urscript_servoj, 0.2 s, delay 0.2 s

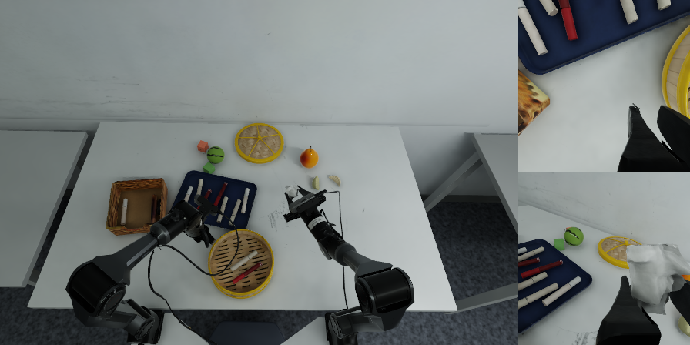R joints 14 87 -28 -15 -43 0, 376 -155 181, 87 43 -23, 47 -87 15, 44. L joints -33 87 -58 7 58 -3, 256 156 115, 15 2 -99, -56 -82 -11, 23. Camera -103 -31 1045, 54 -1 -84, 1 -100 2
servoj([0.2496, 1.5250, -0.4926, -0.2597, -0.7523, -0.0039]) # right
rq_move(144) # right
servoj([-0.5776, 1.5267, -1.0167, 0.1296, 1.0142, -0.0497]) # left
rq_move(195) # left

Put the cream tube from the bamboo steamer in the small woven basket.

rq_move(158) # right
servoj([-0.7832, 1.5760, -1.0831, 0.0795, 1.0244, -0.0918]) # left
rq_move(196) # left
